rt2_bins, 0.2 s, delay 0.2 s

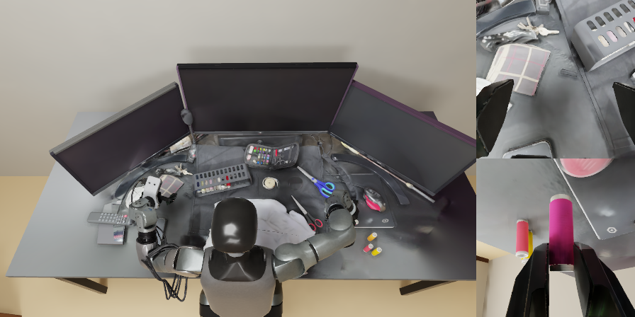R 223 -435 92, -18 -52 -84, 89 -45 8, 16. L 282 298 172, 73 -25 -63, -30 -95 4, 82. Camera -188 -16 1130, 55 4 -83, 5 -100 -1

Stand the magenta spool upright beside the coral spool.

0 126 124 125 125 132 129 255 128 128 128 128 128 128 0
